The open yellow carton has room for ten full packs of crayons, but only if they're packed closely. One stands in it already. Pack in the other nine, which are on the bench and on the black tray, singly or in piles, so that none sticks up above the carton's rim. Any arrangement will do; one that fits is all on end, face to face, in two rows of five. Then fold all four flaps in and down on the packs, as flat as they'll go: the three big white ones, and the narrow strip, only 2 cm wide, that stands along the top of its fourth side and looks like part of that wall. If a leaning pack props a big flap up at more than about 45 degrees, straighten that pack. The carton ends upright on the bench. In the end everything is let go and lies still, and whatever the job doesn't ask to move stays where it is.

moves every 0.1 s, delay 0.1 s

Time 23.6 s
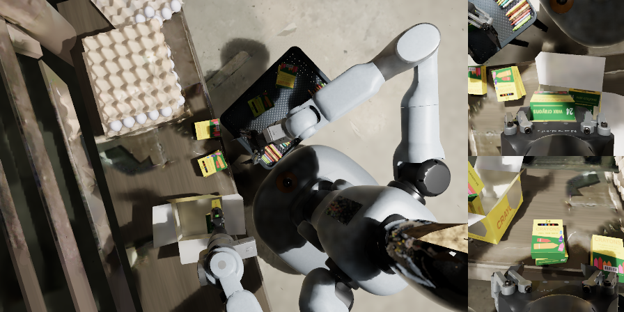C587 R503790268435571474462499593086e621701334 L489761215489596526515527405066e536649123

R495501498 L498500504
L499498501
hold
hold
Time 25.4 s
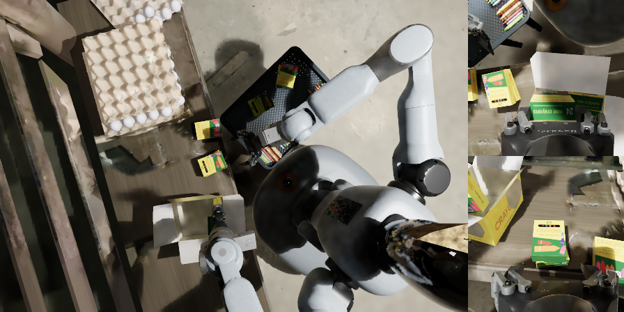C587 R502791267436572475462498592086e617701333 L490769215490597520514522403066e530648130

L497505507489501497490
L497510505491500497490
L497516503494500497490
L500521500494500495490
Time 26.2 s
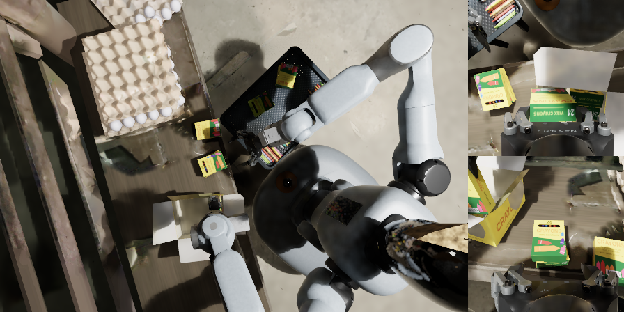C587 R502791267436572475462498592086e617701333 L488771219494600508514509401068e524644145

L500498500
hold
hold
L501500497501500502490
L502500495502501504490
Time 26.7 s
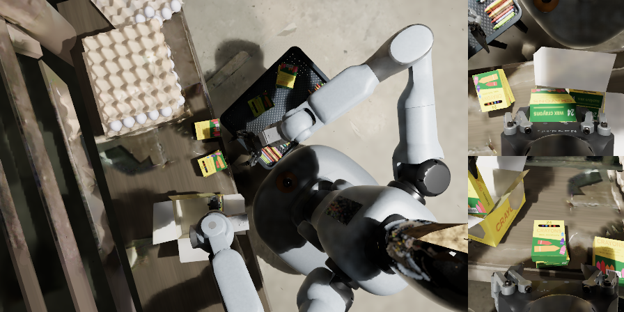C587 R502791267436572475462498592086e617701333 L488770219494600508514508401068e524644145

L504501493502501505490
L504502493502500505490
L505502492502500504490
L505502492502501504490
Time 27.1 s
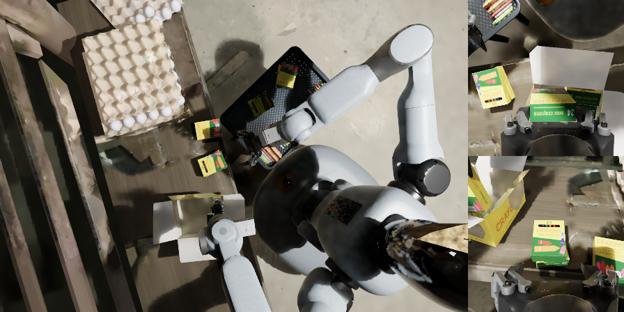C587 R502791267436572475462498592086e617701333 L489770217487599511512512402068e528644141

L503502495
L502502496
L501503499496499499490
L501504501492499499490
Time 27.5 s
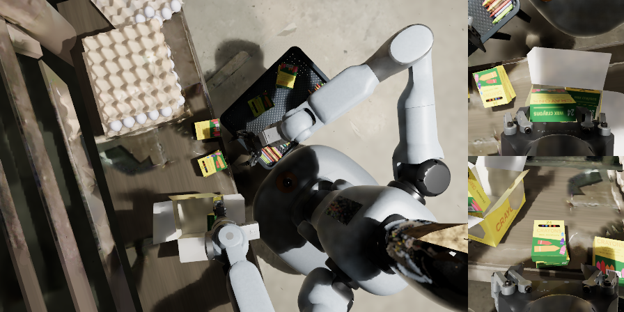C587 R502791267436572475462498592086e617701333 L489770216484598512511514402068e530643139

L499504503490500499490
L499504503491501498490
L499506502494501498490
L499508501496500498490
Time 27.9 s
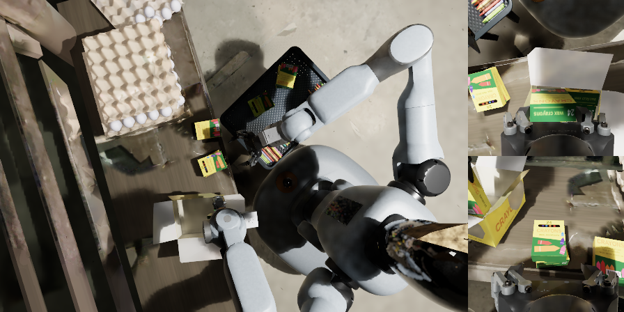C587 R502791267436572475462498592086e617701333 L489772218486599501511503401068e527641150

L499507499
L499506499498500499490
L500507499498500498490
L500506499
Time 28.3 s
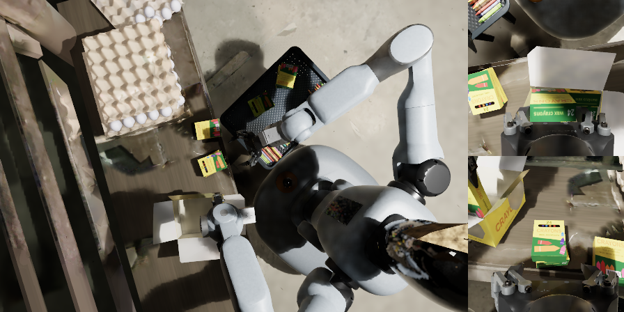C587 R502791267436572475462498592086e617701333 L489774218488599498511500401068e525642154

L500506499498500499490
L500507500497500499490
L500507500
L499506500498500499490
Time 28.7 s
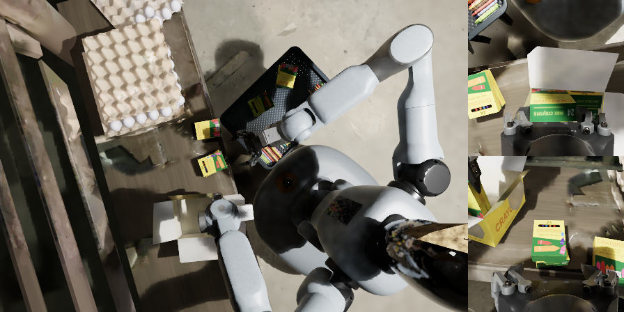C587 R502791267436572475462498592086e617701333 L489776218490599496511497401068e522642157

L499507500498500498490
L499506500
L499506500
L499507500
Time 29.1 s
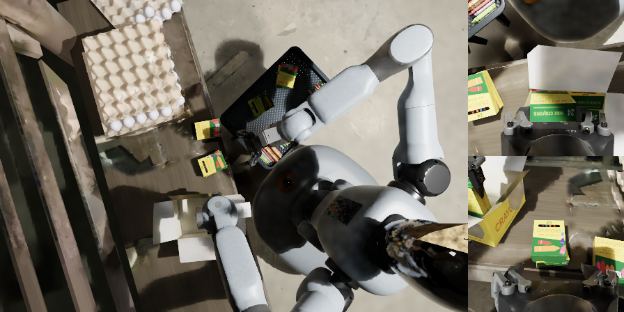C587 R502791267436572475462498592086e617701333 L489779219492600494511495401068e520643160

L500507499499500500490
L499507499
L499508500
L499508500499500500490
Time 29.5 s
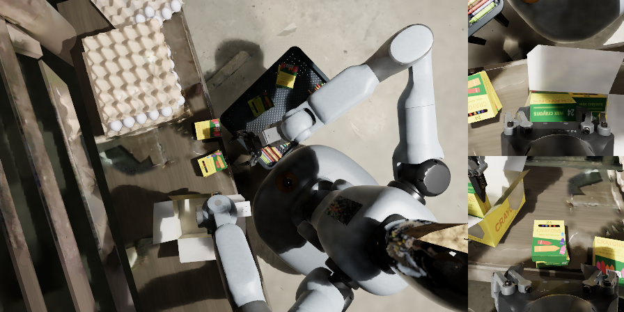C587 R502791267436572475462498592086e617701333 L489781219492599494511494401068e519644162

L499508500
L499508500499500500490
L499507500
L499504500
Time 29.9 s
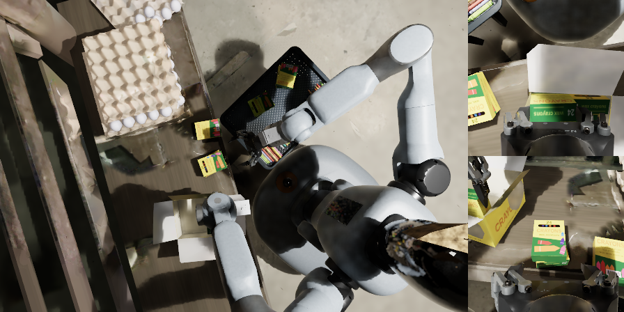C587 R502791267436572475462498592086e617701333 L489784219493599492511493401068e517645164

hold
hold
hold
R495505497 L499500500499500500514
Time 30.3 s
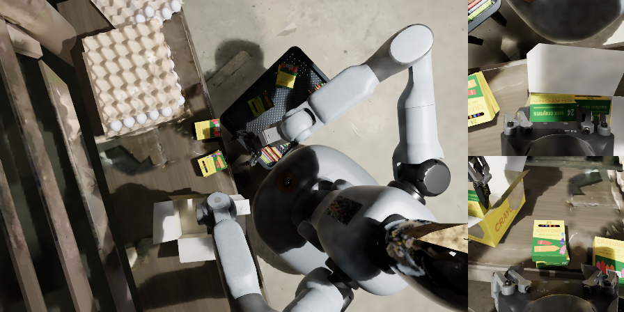C587 R502791267436572475462498592086e617701333 L489785219493599492511493401068e517645165

R489510493500501499500 L500500500499500500510
R483516490 L500500500500500500507
R480519489
R482519492 L501494499
